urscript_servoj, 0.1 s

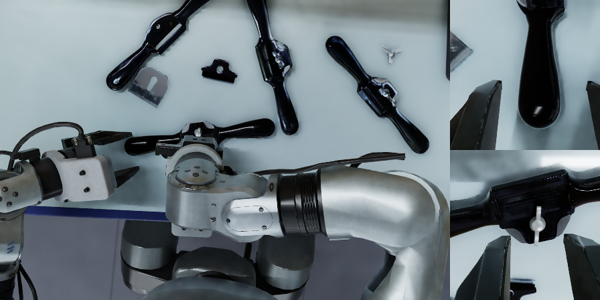R joints -98 -16 90 -15 -17 15 76, 170 56 60, 7 3 -100, -7 100 2, 26. L joints 23 42 16 -33 -6 14 -70, 139 147 45, 24 -71 -66, -95 -33 1, 43. Camera 313 54 704, -22 -5 -97, 18 -98 1
servoj([-1.7095, -0.2846, 1.5791, -0.2662, -0.2883, 0.2589, 1.3227]) # right
rq_move(175) # right
servoj([0.3952, 0.7307, 0.2855, -0.5681, -0.0997, 0.2516, -1.2253]) # left
rq_move(122) # left

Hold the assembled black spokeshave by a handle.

servoj([-1.6346, -0.3101, 1.6562, -0.3563, -0.4385, 0.4032, 1.2348]) # right
rq_move(182) # right
servoj([0.3490, 0.7109, 0.1967, -0.4637, -0.0376, 0.1830, -1.1962]) # left
rq_move(125) # left
